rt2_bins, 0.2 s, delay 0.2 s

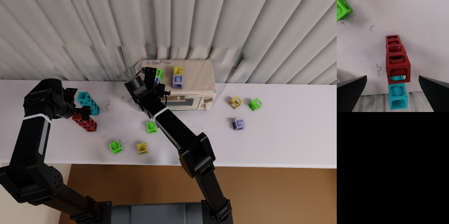R 523 10 228, 78 -17 -61, 21 98 0, 45. L 381 342 212, 22 5 -97, 6 100 6, 83. Camera 56 -47 960, 41 -1 -91, -1 -100 0

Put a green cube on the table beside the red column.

0 121 129 139 128 130 129 180 114 113 118 134 140 104 0
